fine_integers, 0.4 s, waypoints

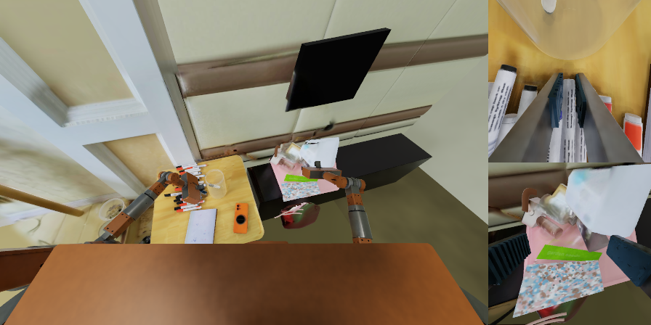R 596 -395 139, 73 -1 -68, -2 -100 -1, 88. L 494 231 20, 14 -45 -88, -96 -29 0, 12. Base. Camera 59 2 883, 62 -1 -79, 0 -100 1
59650,-39546,13860,28809,-278,12486,8800,49391,23107,1989,22404,-16671,5661,1235,0,0,0

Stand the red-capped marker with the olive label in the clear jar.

59628,-39521,13828,28788,-289,12530,8800,47889,24082,4190,22463,-16745,5486,0,-1,0,-2
